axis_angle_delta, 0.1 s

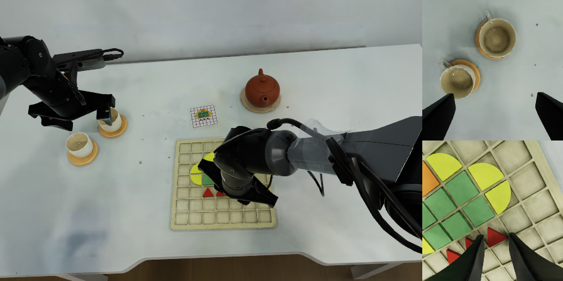R 272 -19 20, 12 2 -99, -52 -85 -8, 27. L 411 289 120, 17 -2 -98, 6 -100 3, 83. Camera 20 -2 630, 54 4 -84, -3 -100 -7

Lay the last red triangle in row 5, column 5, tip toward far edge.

right position: 0.0 -0.1 0.2; rotation: -0.99 0.03 -0.11 0.7; gripper: 2.7
left position: 0.0 0.0 0.0; gripper: 8.4
